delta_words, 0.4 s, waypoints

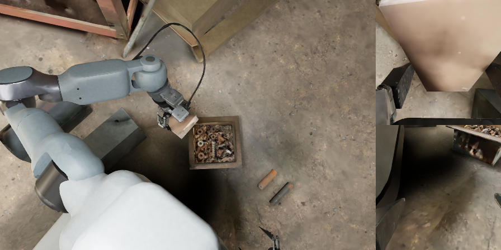R 215 1315 -167, -59 50 64, 73 -2 69, 100. L -35 1254 234, 24 92 -30, -67 -7 -74, 78. Camera 1455, 0 98 17, 100 0 0

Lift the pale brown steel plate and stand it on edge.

R tipaway 0 open 1 L right 93 up 6 near 138 tipnear 11 cw 1 tipright 15 close 42
